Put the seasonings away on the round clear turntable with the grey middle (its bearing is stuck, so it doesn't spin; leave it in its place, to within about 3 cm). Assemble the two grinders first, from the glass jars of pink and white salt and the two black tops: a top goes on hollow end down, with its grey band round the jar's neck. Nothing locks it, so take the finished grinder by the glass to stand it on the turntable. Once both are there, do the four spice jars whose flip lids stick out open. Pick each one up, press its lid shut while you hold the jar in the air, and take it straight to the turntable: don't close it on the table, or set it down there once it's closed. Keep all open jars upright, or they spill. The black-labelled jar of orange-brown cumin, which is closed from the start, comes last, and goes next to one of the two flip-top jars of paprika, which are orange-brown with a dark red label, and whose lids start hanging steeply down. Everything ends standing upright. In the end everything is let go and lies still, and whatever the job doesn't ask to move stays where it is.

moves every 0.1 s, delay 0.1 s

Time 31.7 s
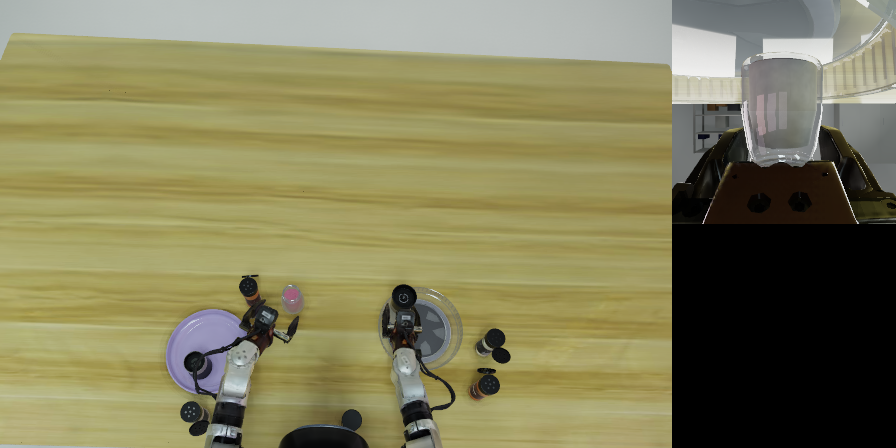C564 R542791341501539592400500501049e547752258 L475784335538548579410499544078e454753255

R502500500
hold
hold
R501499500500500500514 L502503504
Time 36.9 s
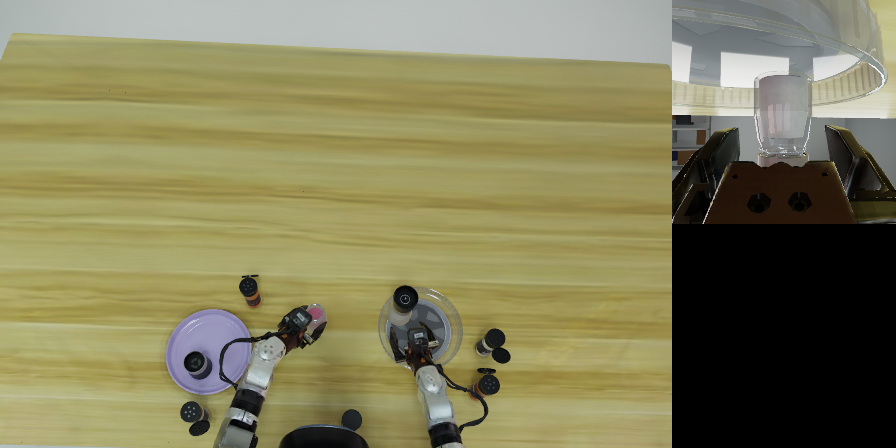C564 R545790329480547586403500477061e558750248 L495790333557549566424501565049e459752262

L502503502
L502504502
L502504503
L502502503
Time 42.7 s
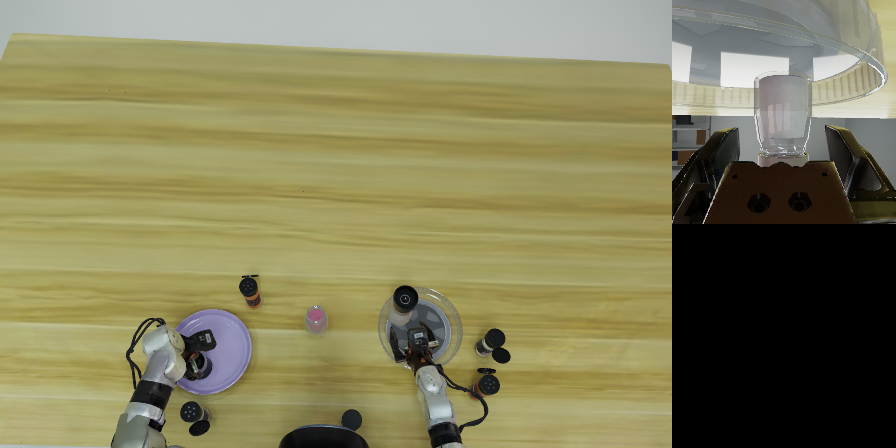C564 R545790329480547586403500477061e558750248 L429782304511599503453502588061e426726260

L493497502501498502500
L496497502
L497498501
L499499501
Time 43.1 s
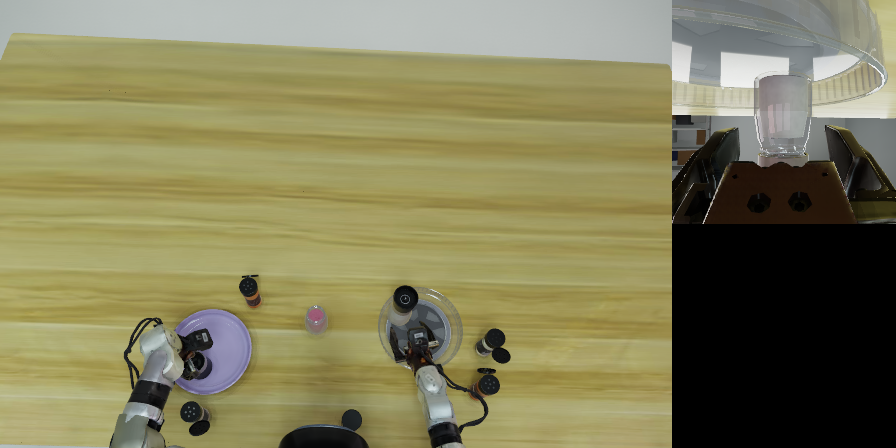C564 R545790329480547586403500477061e558750248 L428782304510599504452501588061e426726260

hold
hold
hold
L501510500500500500518
L502519501500500500518
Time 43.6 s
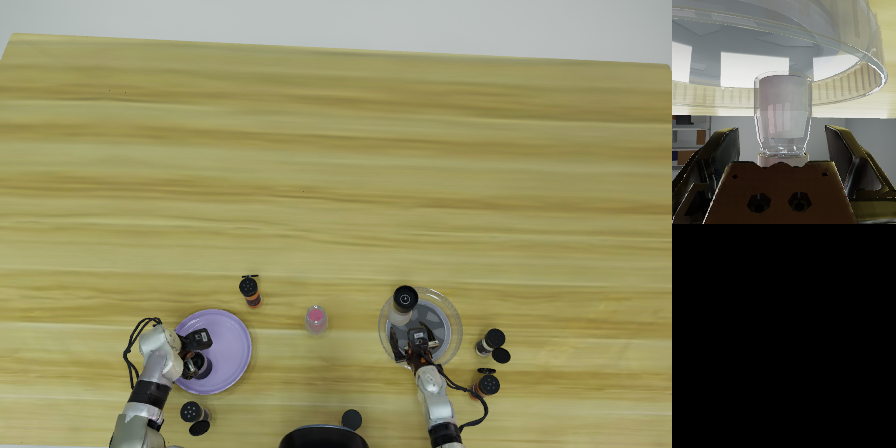C564 R545790329480547586403500477061e558750248 L427782305509599504452501587065e426726260

L501518500500500500510
L501517499
L501516500
L502518499
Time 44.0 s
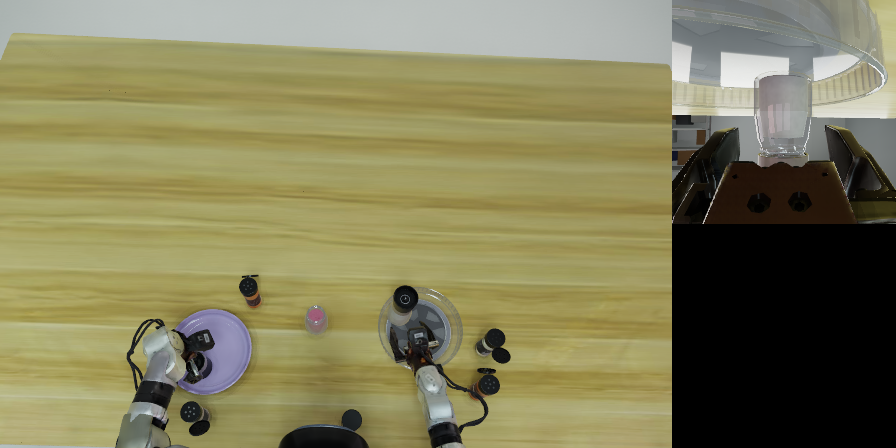C564 R545790329480547586403500477061e558750248 L428788305509599505451500587079e427729261

L502515499
L502509499
L502508499
L502509499
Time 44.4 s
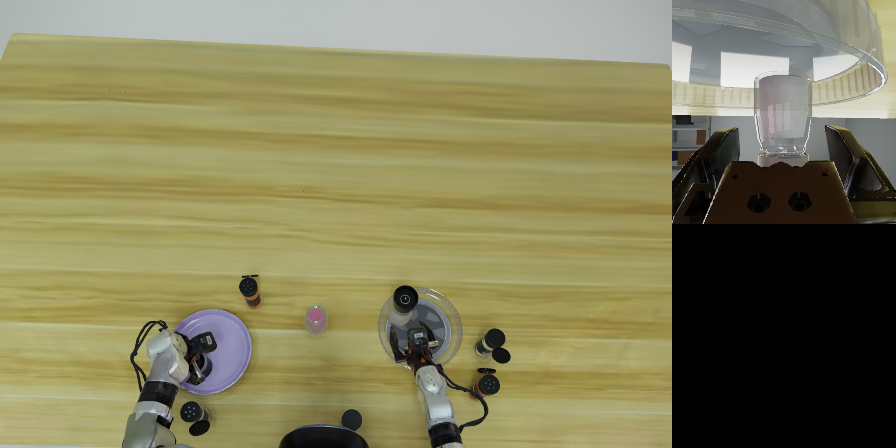C564 R545790329480547586403500477061e558750248 L428791305509599505451500587079e429731261

L502511500
L502511500
L502510499
L503507499
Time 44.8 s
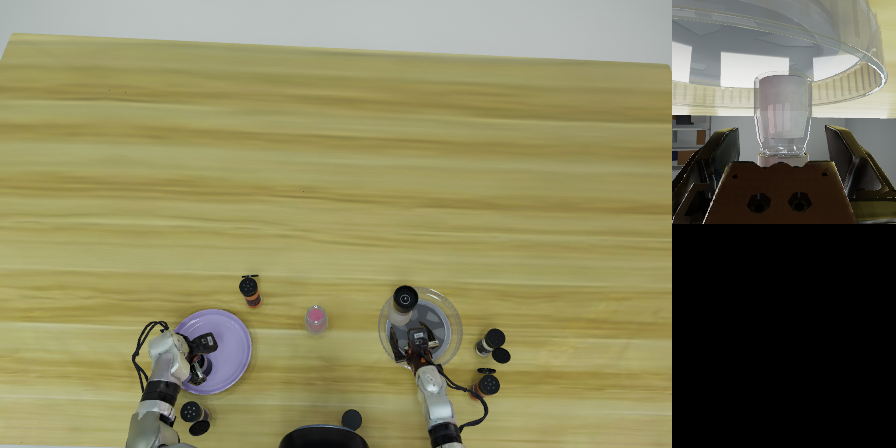C564 R545790329480547586403500477061e558750248 L428794305509599505451500587079e430732262

L503504499
L503503499
L502502499
L502502499
L503502499
L502502499
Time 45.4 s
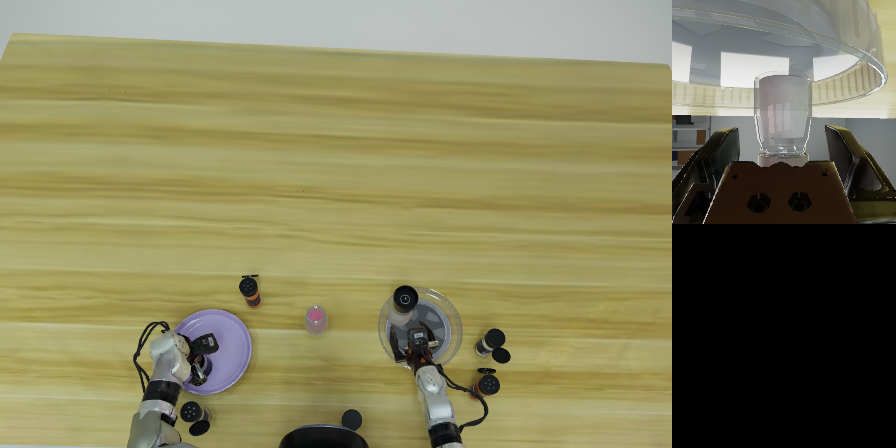C564 R545790329480547586403500477061e558750248 L428795305509599505451500587079e430732262

L502501499
hold
hold
hold
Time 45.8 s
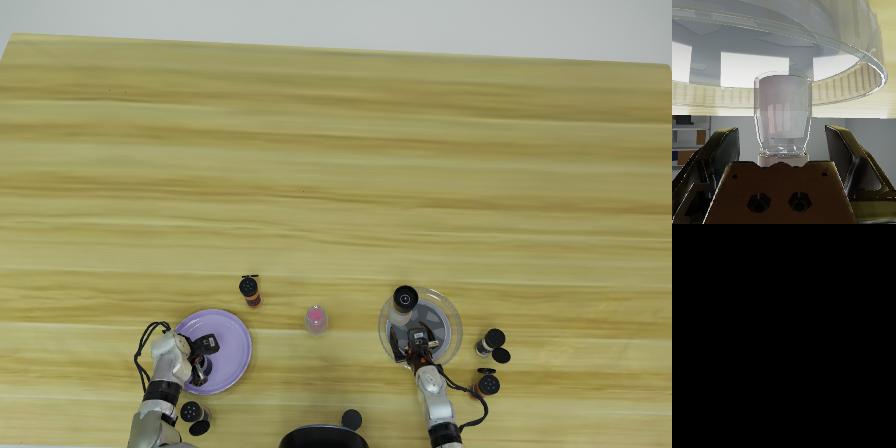C564 R545790329480547586403500477061e558750248 L428795305509599505451500587079e430732262

hold
hold
R495497497498499505518 L500501499499500500460
R490494494495498510518 L500501499499500500460
R486492492492498513510 L499501499499500500460
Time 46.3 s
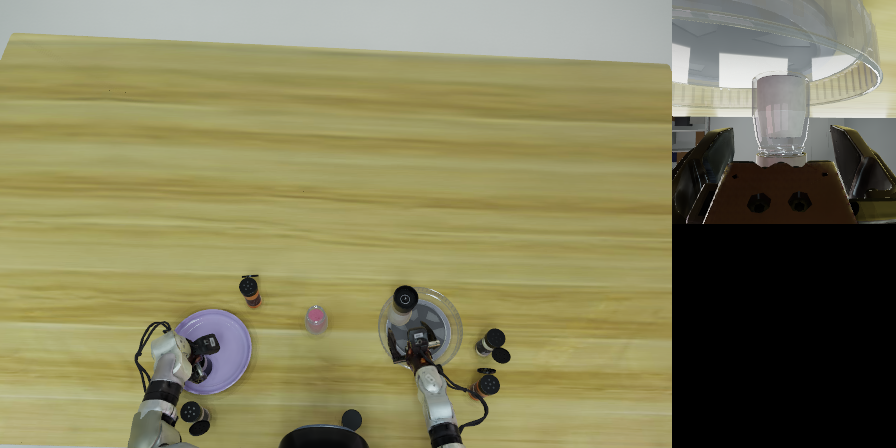C564 R544790328477548585403495476077e558749247 L429795305509599504452501588049e430732262

R485491492491498514500 L499500501500500500460
R484491493491498515500 L499500500500500500460
R484490493491498515500 L499500500500500500460
R484490494491498515500 L501487501505499494490
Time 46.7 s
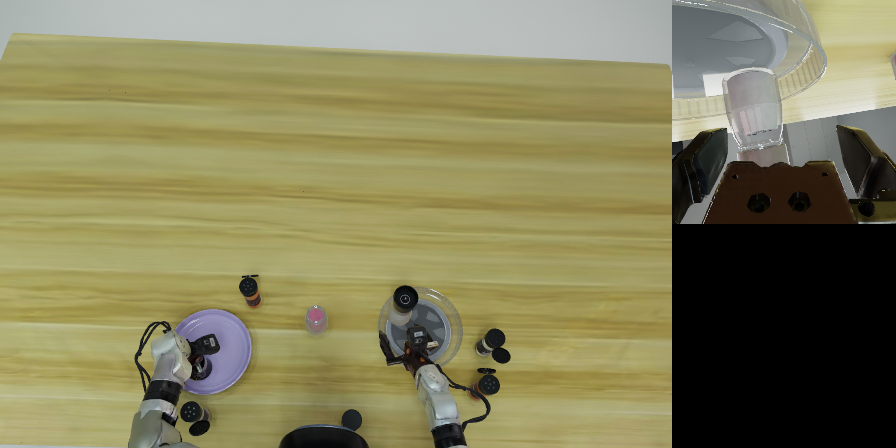C564 R539787326468551580405479475078e560749247 L429795305509599504452501588049e430732262

R483489495491498515500 L502475502511498489490
R483488497491498515500 L513471509515498484490
R483487499492498514500 L522472520518498483490
R483487501492498514500 L529480524518498483490
